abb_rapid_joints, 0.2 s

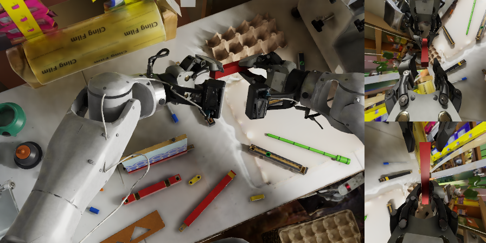R joints 39 -4 -19 -114 -47 -30 12, 501 -270 262, 75 55 -36, 58 -29 76, 19. L joints 133 90 -135 -65 25 -23 33, 495 -193 297, 10 -89 -44, -58 30 -76, 37. Camera 200 2 1063, 28 -12 -95, -39 -92 0
T_ROB_R: MoveAbsJ [38.8,-3.8,-19.0,-113.8,-47.3,-29.8,12.0], vmax, fine, tool0;
T_ROB_R: g_MoveTo 18.7;
T_ROB_L: MoveAbsJ [133.3,90.4,-135.5,-64.9,25.0,-23.4,33.3], vmax, fine, tool0;
T_ROB_L: g_MoveTo 37.4;

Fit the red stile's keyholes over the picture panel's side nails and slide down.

T_ROB_R: g_MoveTo 3.0;
T_ROB_L: MoveAbsJ [133.3,90.6,-135.6,-64.8,24.4,-23.6,32.7], vmax, fine, tool0;
T_ROB_L: g_MoveTo 4.9;
